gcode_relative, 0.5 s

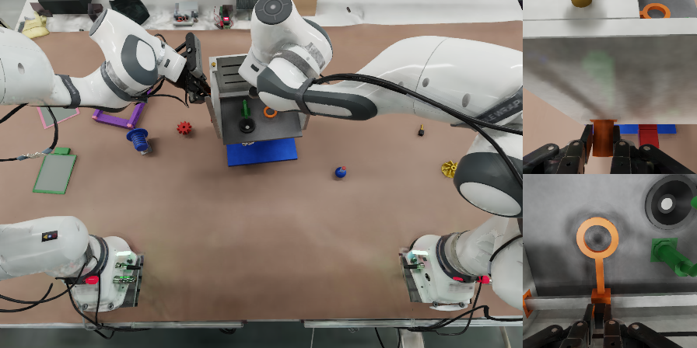R 504 6 240, 27 1 -96, -10 99 -2, 12. L 484 188 214, 6 -51 -86, -99 -12 0, 22. Camera -51 23 935, 35 0 -94, 0 -100 -1

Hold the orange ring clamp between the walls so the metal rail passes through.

T1 G91 G1 X0.0 Y-0.7 Z0.2 A0.0 B0.0 C0.0 S26.7
T2 G91 G1 X0.0 Y0.0 Z0.0 A0.0 B0.0 C0.0 S0.0
